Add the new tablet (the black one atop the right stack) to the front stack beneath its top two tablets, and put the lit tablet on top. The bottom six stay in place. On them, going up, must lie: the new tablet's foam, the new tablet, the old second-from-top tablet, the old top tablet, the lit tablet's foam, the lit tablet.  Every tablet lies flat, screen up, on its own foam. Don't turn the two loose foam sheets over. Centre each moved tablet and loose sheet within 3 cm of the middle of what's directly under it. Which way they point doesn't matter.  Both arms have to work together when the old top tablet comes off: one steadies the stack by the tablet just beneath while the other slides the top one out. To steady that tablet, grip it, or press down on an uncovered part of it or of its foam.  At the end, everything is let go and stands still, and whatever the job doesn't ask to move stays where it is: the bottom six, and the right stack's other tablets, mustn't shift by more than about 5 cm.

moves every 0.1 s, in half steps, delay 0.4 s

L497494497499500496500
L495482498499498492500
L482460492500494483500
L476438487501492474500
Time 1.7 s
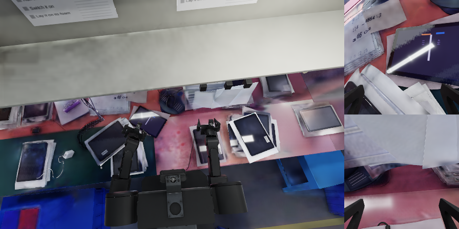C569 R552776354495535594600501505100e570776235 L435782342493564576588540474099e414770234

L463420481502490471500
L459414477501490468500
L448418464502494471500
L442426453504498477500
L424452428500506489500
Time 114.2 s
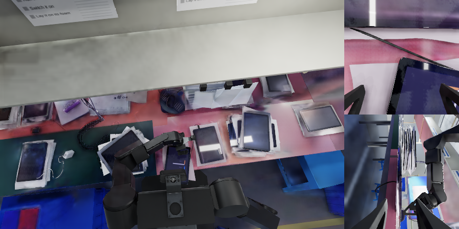C569 R538813250405499532500400499037e614750223 L517807314538591486517479404097e427752291

R444500499 L506520493
R432494501 L505518492
R432492506 L507516491
R436492506 L507514491
R439492503 L507514491
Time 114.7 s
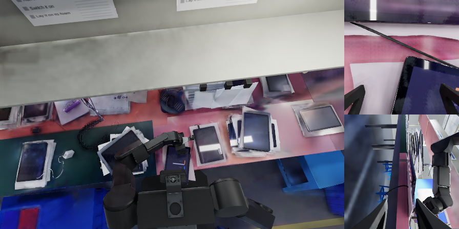C569 R534817248405502530498400501037e610754223 L517809315538591487517479404097e427752291

R452492503 L507514489
R464492500 L505514490
R478496498 L505512492
R487498499 L502510495
R488498496 L502510495
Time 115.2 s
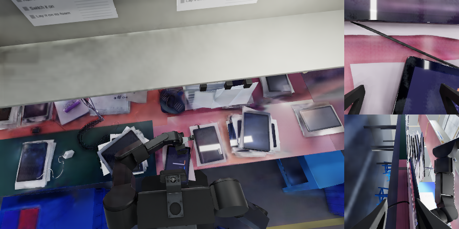C569 R521817250405501530499400500037e606757221 L517809315538592487517479404097e428752291

R489498498 L502510495
R489498498 L502510493
R489498498 L502510493
R491498499 L502510493
R496498500 L500510496
L500510494
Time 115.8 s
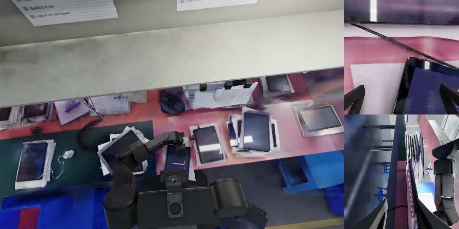C569 R520816250405500530500400500037e605758221 L517809315538592487517479404097e428752292

L500510494
L500510494
L500508494
L500510494
R500500506 L500510494
R501500515 L500510494
R502500523 L500510494
R504498533 L500510494
R502498535 L500510494
R503498531 L500510494
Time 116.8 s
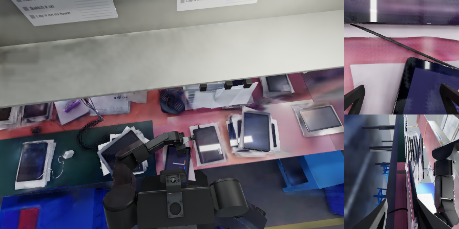C569 R519816250405500530500400500038e604758221 L518809315538592487516479404097e428752292

R503498531 L500510494
R505498532 L500510494
R505498530 L500510494
R506498528 L500510494
R505498524 L500510494
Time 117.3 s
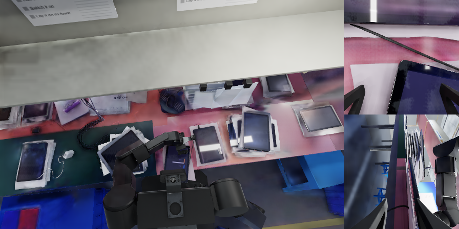C569 R518817255405500530500400500038e604759223 L518809315538592487516479404097e428752292

R506498521 L500510494
R506498515 L500510494
R505498513 L500510494
R504498511 L500508494
R504498511 L500508494
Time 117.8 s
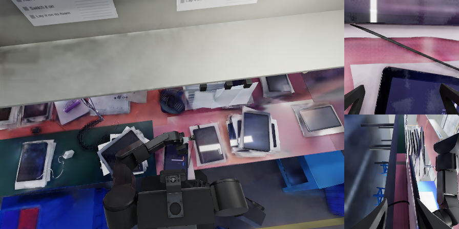C569 R519816259405500530500400500038e604759226 L518809315538592487516479404097e428752292

R503498509 L500510494
R505498509 L500510494
R505498507 L500510494
R502498506 L500510494
L500510494
L500508494
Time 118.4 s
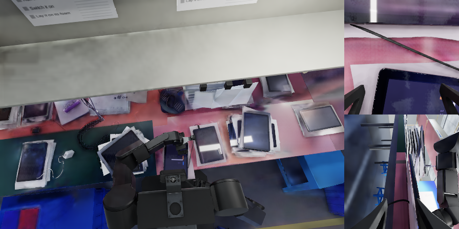C569 R519816260405500530500400500038e605759227 L518809315538592487516479404097e428752292

L500510494
L500510494
L500510494
R500496496 L500510494
R503490490 L500508494
R500480489500504500500 L500510494
R500474487500506500500 L500510494
R495478491498504501500 L500508494
R499490503497504499500 L500510494
